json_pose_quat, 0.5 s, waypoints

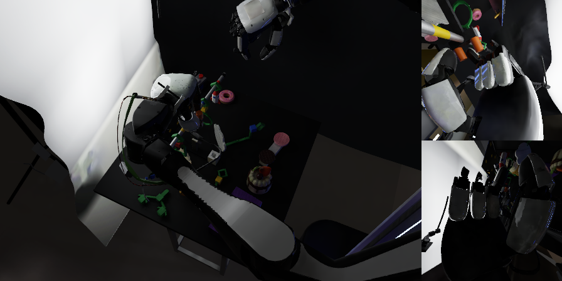R 427 -217 203, -23 51 -83, -90 -43 -2, 24, tips 36 96 70, 38 47 75, 22 74 7, 37 72 -7, 50 71 -23. L 492 7 179, -54 -35 -76, 42 -90 12, 21, tips 25 -94 77, 25 -46 78, 19 -76 9, 34 -74 0, 49 -77 -18. Camera 273 443 832, 21 -50 -84, -92 -40 0
{"right": {"position": [0.427, -0.217, 0.203], "rotation": [0.164, -0.809, 0.509, 0.244], "gripper": 0.024, "thumb": [0.036, 0.096, 0.070], "index": [0.038, 0.047, 0.075], "middle": [0.022, 0.074, 0.007], "ring": [0.037, 0.072, -0.007], "little": [0.050, 0.071, -0.023]}, "left": {"position": [0.492, 0.007, 0.179], "rotation": [0.129, 0.921, 0.182, -0.321], "gripper": 0.021, "thumb": [0.025, -0.094, 0.077], "index": [0.025, -0.046, 0.078], "middle": [0.019, -0.076, 0.009], "ring": [0.034, -0.074, 0.000], "little": [0.049, -0.077, -0.018]}}

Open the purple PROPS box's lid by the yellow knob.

{"right": {"position": [0.419, -0.101, 0.202], "rotation": [0.133, -0.883, 0.368, 0.259], "gripper": 0.032, "index": [0.038, 0.046, 0.075]}, "left": {"position": [0.496, 0.034, 0.226], "rotation": [0.135, 0.913, 0.220, -0.315], "gripper": 0.030, "thumb": [0.025, -0.095, 0.077], "index": [0.025, -0.045, 0.079]}}
